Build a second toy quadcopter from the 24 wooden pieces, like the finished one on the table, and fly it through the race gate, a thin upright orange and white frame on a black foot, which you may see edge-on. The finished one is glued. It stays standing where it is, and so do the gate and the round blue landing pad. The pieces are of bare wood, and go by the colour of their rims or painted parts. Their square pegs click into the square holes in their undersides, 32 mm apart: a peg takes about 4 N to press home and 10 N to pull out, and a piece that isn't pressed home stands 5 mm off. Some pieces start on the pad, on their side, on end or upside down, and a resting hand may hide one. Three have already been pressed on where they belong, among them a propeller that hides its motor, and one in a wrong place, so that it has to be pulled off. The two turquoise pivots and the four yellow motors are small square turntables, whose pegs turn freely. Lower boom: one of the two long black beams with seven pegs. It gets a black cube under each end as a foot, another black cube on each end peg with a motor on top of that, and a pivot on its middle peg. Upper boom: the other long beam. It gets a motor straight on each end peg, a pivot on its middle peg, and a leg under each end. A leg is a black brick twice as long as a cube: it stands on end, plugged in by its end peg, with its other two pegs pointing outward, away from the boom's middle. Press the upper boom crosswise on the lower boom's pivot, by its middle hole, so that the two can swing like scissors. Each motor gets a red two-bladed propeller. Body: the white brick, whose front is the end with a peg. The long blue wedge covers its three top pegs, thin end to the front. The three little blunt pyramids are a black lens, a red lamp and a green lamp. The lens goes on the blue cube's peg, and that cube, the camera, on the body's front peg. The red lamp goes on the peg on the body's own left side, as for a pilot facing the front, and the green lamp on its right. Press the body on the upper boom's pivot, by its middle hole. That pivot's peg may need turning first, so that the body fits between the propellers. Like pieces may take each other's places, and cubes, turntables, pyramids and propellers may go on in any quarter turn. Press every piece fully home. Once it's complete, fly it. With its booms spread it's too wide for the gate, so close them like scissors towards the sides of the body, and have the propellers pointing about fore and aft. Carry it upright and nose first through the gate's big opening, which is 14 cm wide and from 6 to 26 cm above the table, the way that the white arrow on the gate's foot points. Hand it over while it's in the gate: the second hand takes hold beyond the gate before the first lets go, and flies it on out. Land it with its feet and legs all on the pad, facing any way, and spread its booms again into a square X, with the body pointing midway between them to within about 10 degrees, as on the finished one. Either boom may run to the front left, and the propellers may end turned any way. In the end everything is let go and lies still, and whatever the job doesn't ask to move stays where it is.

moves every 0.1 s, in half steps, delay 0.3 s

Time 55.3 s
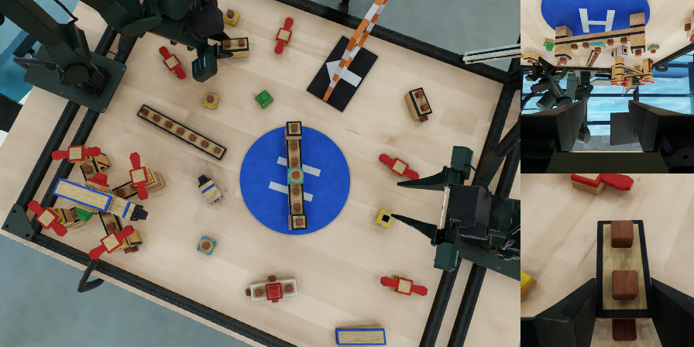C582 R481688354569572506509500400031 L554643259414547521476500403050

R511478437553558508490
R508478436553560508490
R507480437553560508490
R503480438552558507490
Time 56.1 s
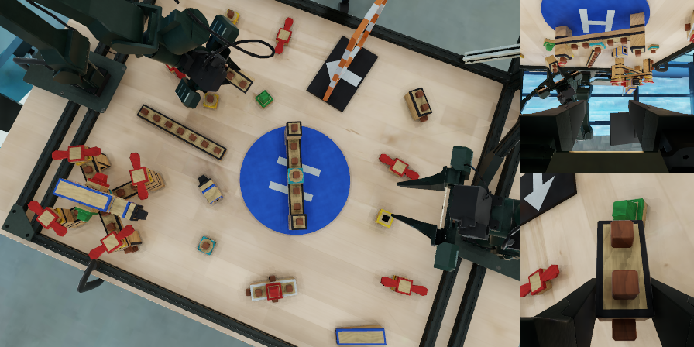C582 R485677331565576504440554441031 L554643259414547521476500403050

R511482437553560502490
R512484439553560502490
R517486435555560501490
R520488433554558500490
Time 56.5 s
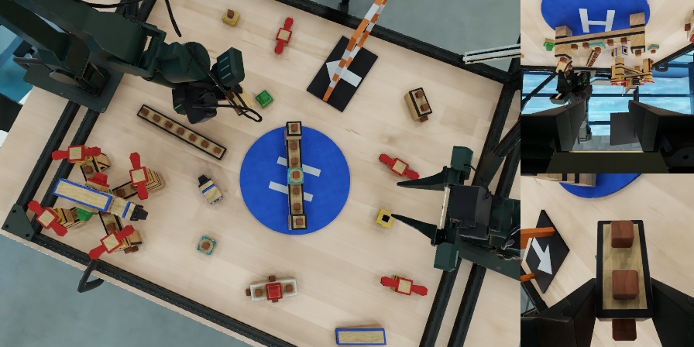C582 R486673318565576504424565493031 L554643259414547521476500403050

R521492429554560500490
R522496426554560500490
R520498423555558497490
R519498421555558497490
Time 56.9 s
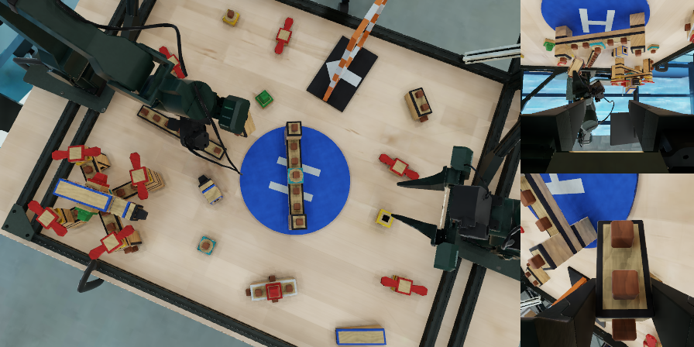C582 R490671304566575504433557547031 L554643259414547521476500403050

R514506419555558497490
R510508418553558498490
R505512429546550496490
R502514436540542497490
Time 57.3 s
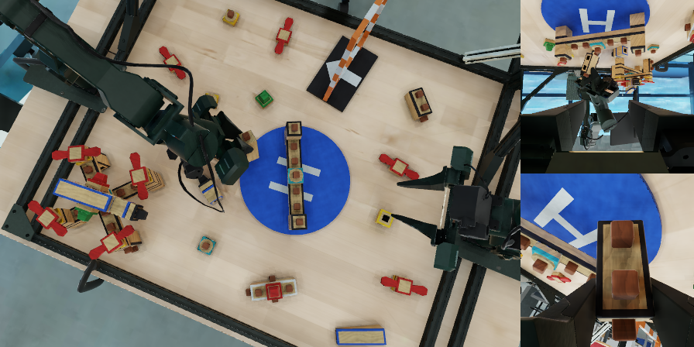C582 R493671291569573503458536583031 L554643259414547521476500403050

R502524462525524498490
R501528480513512499490
R500520496
R499506498
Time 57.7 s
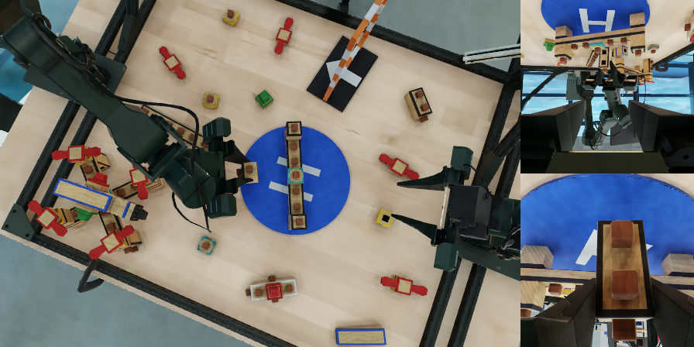C582 R493675275571571501495504600031 L554643259414547521476500403050

hold
hold
hold
hold
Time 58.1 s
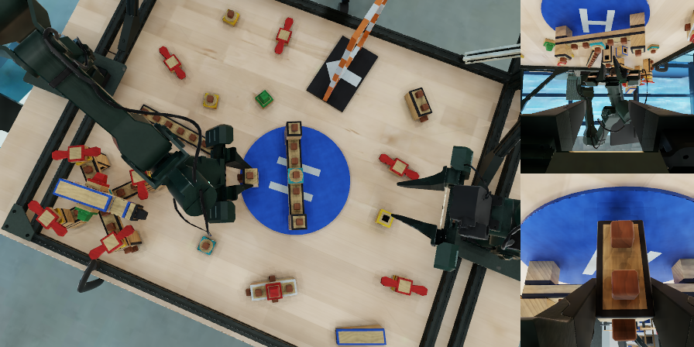C582 R494678274571570501497501600031 L554643259414547521476500403050

R500510500 L501506517499508498500
R498520501 L498512533498514496500
R496522502 L505528565498528494500
R498516501 L511538586496538491500
R498510501 L525548604494548490500
R498506501 L536552609491552489500
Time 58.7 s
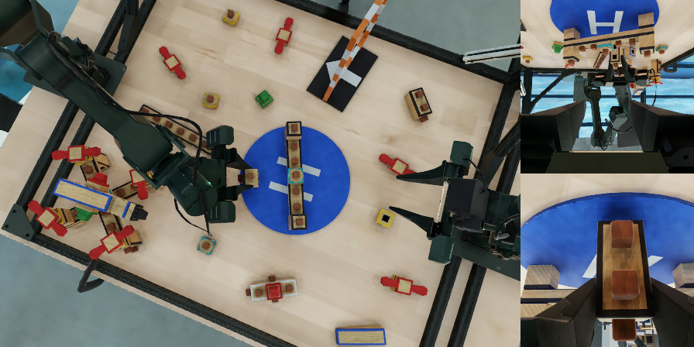C582 R494680274571570501498501600031 L554644262416548525472500404050

R498502501502500499519 L553560608491552489500
R499502503502500499519 L564562603489552489500
R488484503498498501514 L580564595487554490500
R477468503 L588564587487552490500
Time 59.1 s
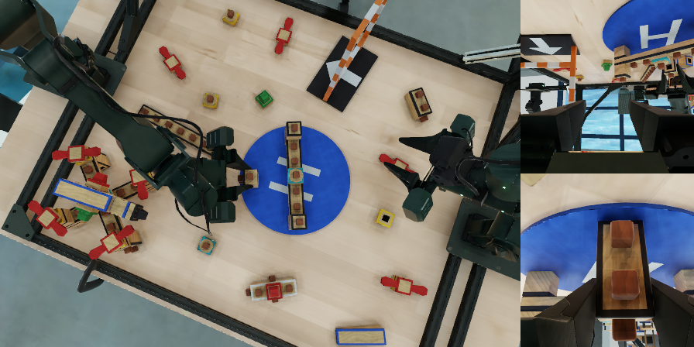C582 R493682274571570501498501600033 L559654285433556549440499420050

R473446513478484500500 L598568575488552492500
R474436526459470500500 L600568565488550492500
R477434538442458500500 L578562548490538496500
R475438540435454501500 L554550536492526497500
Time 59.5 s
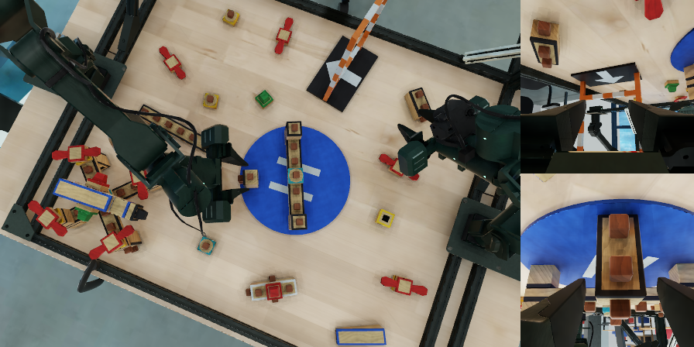C582 R491677274571570501496503600048 L574667303459565564415499447050

R476444542432452502500 L524536522497512499500
R476450542432452502500 L506528515
R474454543432454504500 L496516506
R472458544432454504500 L498506501
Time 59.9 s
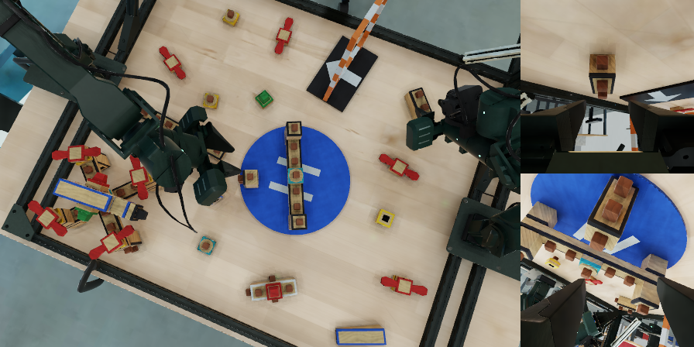C582 R487664281572569495468540586048 L588678313477570568405500468050

R469462541433454506500
R467466540433454506500
R466470538431456506500
R464472539429456507500
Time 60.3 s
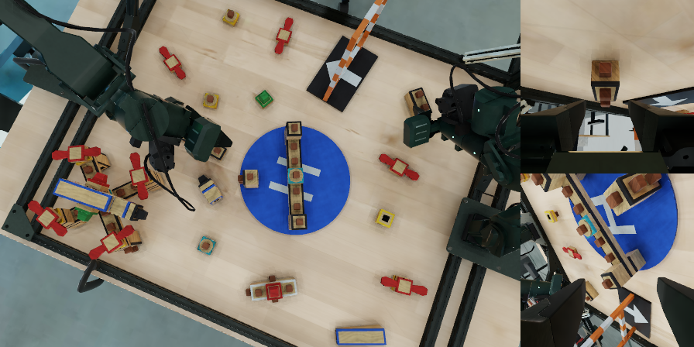C582 R483655289573567488446567550048 L588681315477570568405500469050

R462478535430458509500
R462480533430458509500
R461484531428460510500
R462486529428462510500
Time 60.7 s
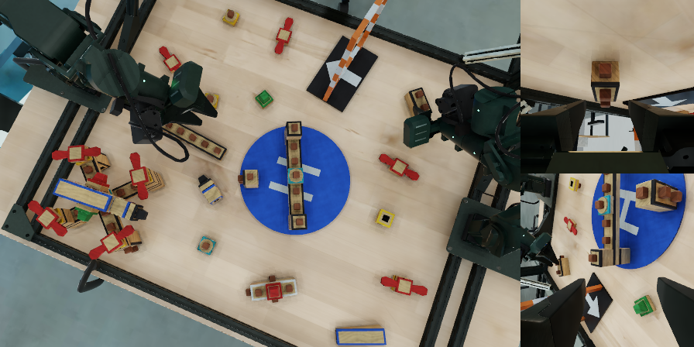C582 R475648298575563480435575489048 L588681315478570568405500469050

R461494527429462512500
R460494525428462514500
R465498521433466515500
R467502515434470514500
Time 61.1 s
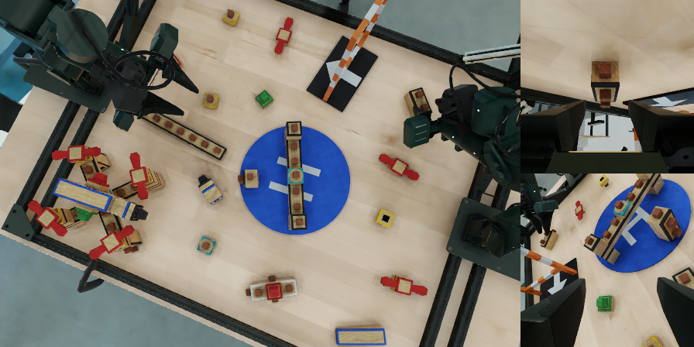C582 R468644305578556473441552438048 L588681314478570568405500469050

R474506511451478512500
R481506508464484508500
R493502503484492502500
R498502501494498502500
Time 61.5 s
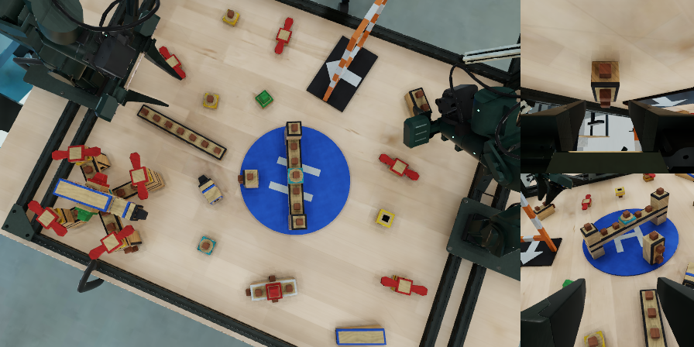C582 R461644309580550467456511411048 L588681314478570568405500469050

hold
hold
hold
hold
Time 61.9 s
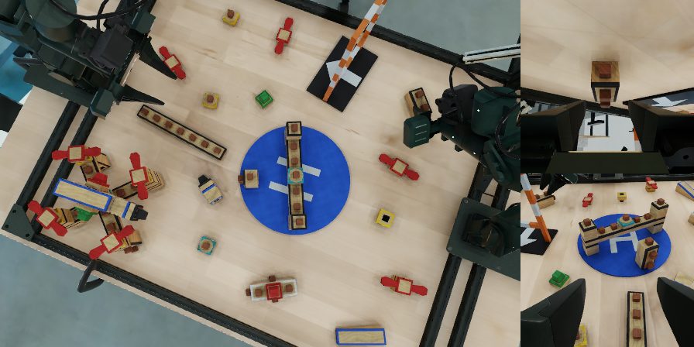C582 R459645310580548466461500408048 L588681314478570568405500469050

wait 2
L500510506
L496518512
L496526517
L494530518
L495526515498500501492
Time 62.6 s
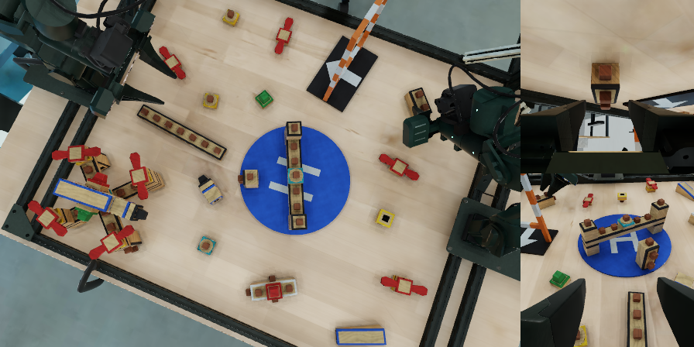C582 R459644310581548466461500408048 L588682315478570568405500469050

L496522512498500501492
L497512510500500500474
L500504504502500499478
L500500500499500498487
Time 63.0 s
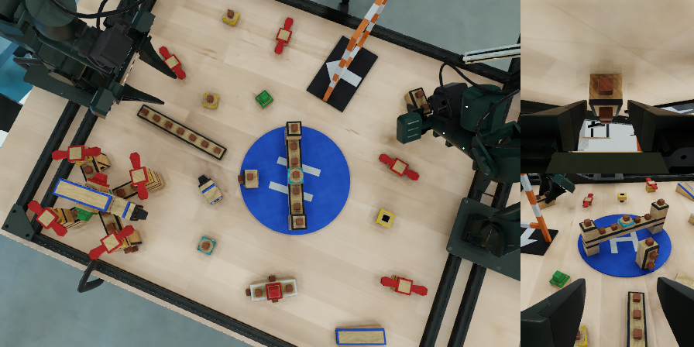C582 R459644310581548466461500408048 L587687318478570568405499469047

L500500500499500498490
L498500501500500500490
L500500500500500500490
L500486500
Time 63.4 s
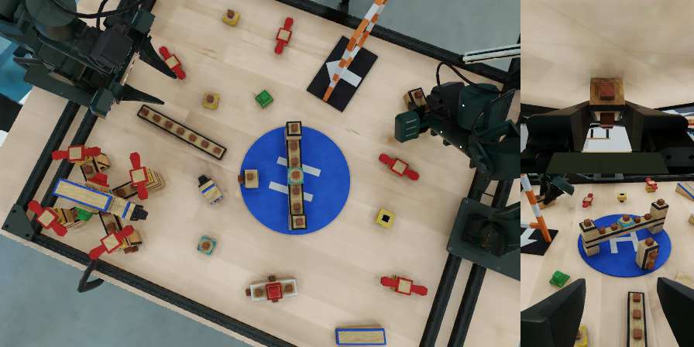C582 R459644310580548466461500408048 L587689319478570567405499469031

L499474503
L481468497493506516490
L467466488488512529490
L443474478477522548490
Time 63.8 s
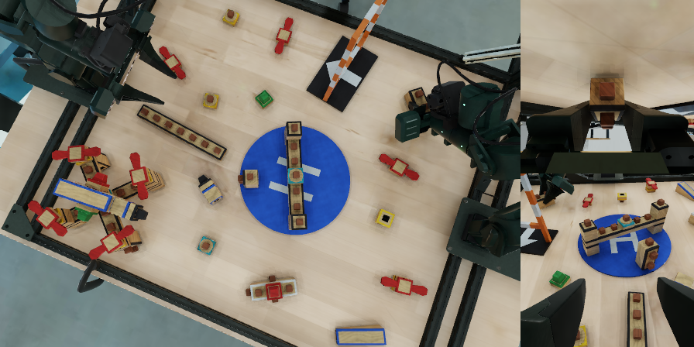C582 R459644310581548466461500408048 L587687319478571567405499469031

L430482472469528560490
L425488466459532564490
L426492461455534564490
L426492457451534559490
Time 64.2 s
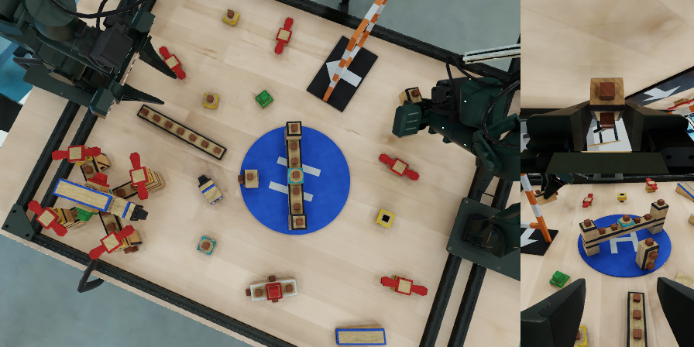C582 R459644310581548466461500408048 L579681316469572562405475481031

L429492453447534556490
L433490452442534549490
L435492447437534547490
L438490443435534542490
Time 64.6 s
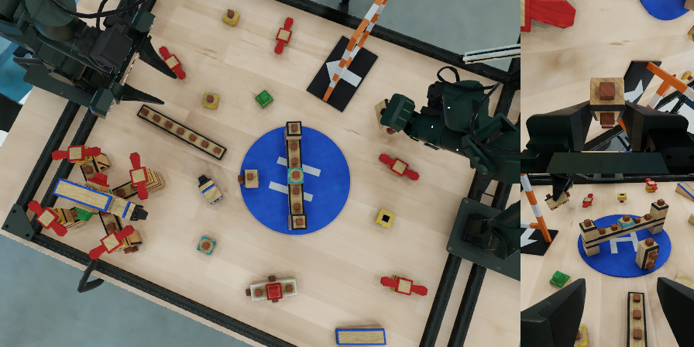C582 R459644310581548466461500408048 L565679308451572549424437517031

L443492441433534538490
L446490438431534532490
L450490436427536528490
L454488435425534522490
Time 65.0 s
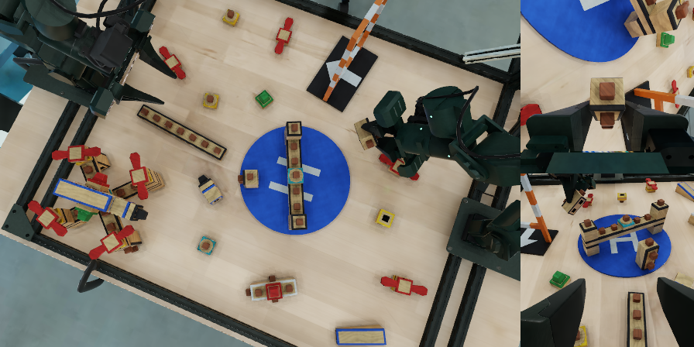C582 R459644310581548466461500408048 L552678298439573531454435561031

L457492433425534518490
L466498443437528511490
L472504453448522506490
L486514476469512504490
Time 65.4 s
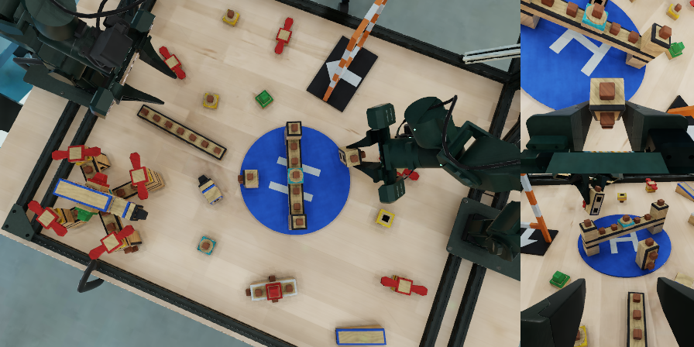C582 R459644310581548466461500408048 L543676285431571511483469593031

L493524488486506502490
L498518496
L501508497
L500500500
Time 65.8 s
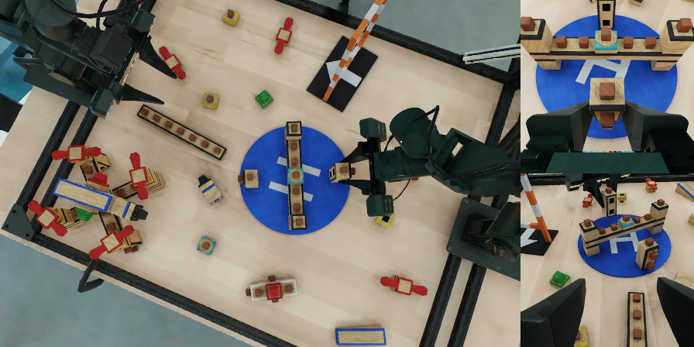C582 R459644310581548466461500408048 L539678277429570499497499600031

hold
hold
hold
L504514498
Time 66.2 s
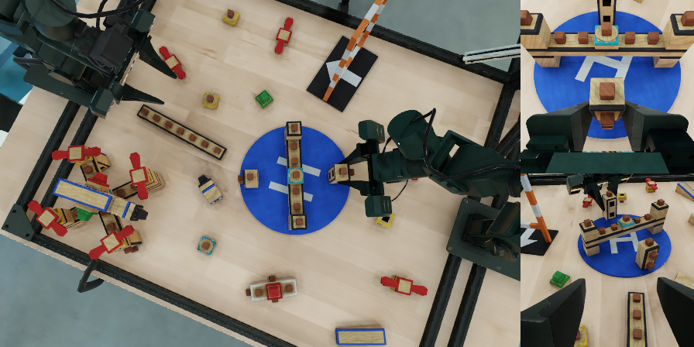C582 R459644310581548466461500408048 L539680277429570499497499600031

L506526500
L508528499
L504522498
L502512499
L500504500
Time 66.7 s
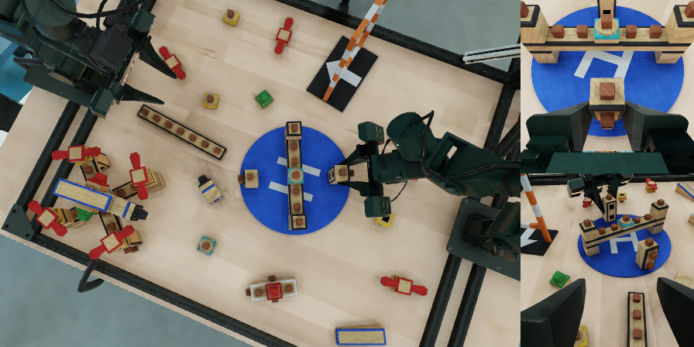C582 R459644310581548466461500408048 L539683277429570499498499600031

L500500500499500498519
L501500497499500498519
L512490502499500498515
L522478506
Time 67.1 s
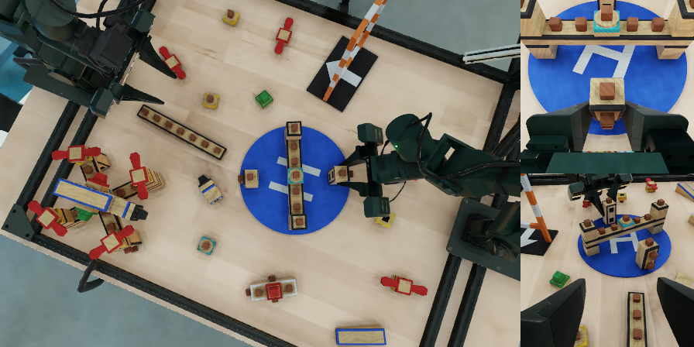C582 R459644310581548466461500408048 L540685277429570499497499600033

L539460506506496498500
L548442506513490499500
L538446508531476496500
L524456512546462496500
